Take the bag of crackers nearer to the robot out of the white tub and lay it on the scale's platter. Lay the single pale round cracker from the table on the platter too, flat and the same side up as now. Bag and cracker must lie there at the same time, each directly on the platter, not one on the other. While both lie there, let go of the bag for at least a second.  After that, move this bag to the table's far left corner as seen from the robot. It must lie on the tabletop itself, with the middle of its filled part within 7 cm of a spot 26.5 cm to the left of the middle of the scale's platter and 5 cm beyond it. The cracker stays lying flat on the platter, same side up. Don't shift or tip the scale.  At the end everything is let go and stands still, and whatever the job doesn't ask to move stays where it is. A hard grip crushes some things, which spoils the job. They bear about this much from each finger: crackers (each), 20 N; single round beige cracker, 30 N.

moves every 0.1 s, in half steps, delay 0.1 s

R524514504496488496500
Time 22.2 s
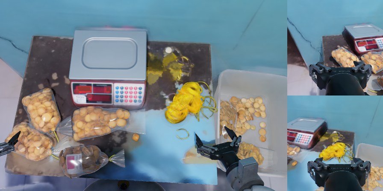C570 R553712298478556580597505523102e549671154 L380710301519559578597500476102e382664151

R551528510493474490500
R559526512495478490500
R559530512493478490500e597470537
R559534512491474491500e608462546
R557530508491478491500
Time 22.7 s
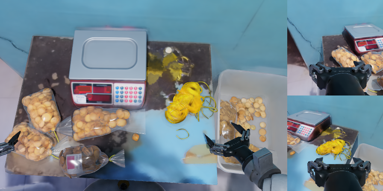C570 R564718301466562570590500544102e567667162 L380710301519559578597500476102e382664151

R557532506493478492500
R559534510493474490500
R555532510491480491500
R553534508491478491500
R554542504491472491500
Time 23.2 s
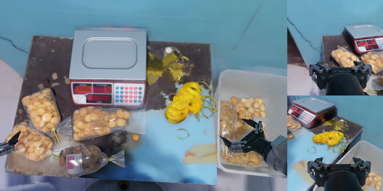C570 R575725303457569558578497562102e585660174 L380710301519559578597500476102e382664151

R552538504493480492500
R550542502493480492500
R552550498491474491500
R548540500493478490500
R546544496491482487500
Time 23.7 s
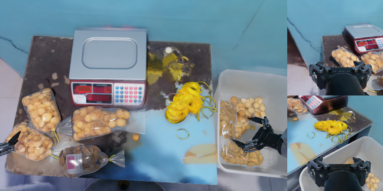C570 R588735304451575544563495578102e597654189 L380710301519559578597500476102e382664151

R546554493487480483500
R540542495489484487500
R538544493489484483500
R541558489486484477500
R532544494489488483500
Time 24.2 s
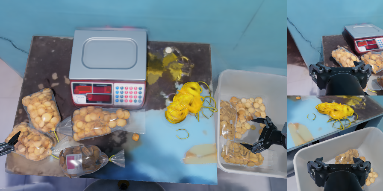C570 R597748302458586529549495587102e603649201 L380710301519559578597500476102e382664151

R529546490489488483500
R533558485486484477500
R523546488489486483500
R521544490491486483500
R527556486488484479500
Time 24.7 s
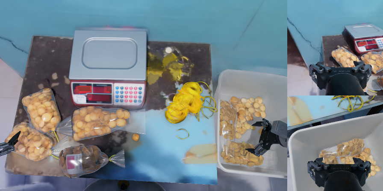C570 R604760299471595515537496593102e604650210 L380710301519559578597500476102e382664151

R513550487489488485500
R511548489489490485500
R517550487489488481500
R509550485489488485500
R503528492493492492500
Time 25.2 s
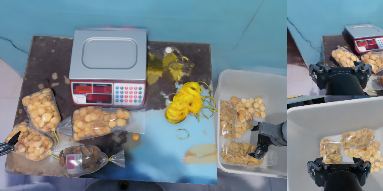C570 R608773294486599502526501596102e602657215 L380710301519559578597500476102e382664151

R506522496496494494500
R510524493495494490500
R503526492495494492500
R502520494496494494500
R506516496496496494500
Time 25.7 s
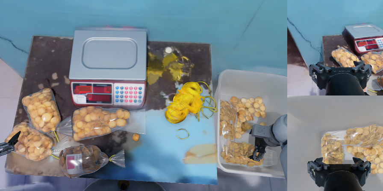C570 R610779293493600498521503598102e600661217 L380710301519559578597500476102e382664151

R504514496496498496500
R502514496498498496500
R504512496498496496500
R502512496498496496500
R502510498
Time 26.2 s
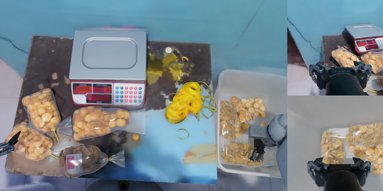C570 R611782292497600495519505598102e599663218 L380710301519559578597500476102e382664151

R500506498
hold
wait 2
R495528492498498498500
R493554483
R486568479498496500500
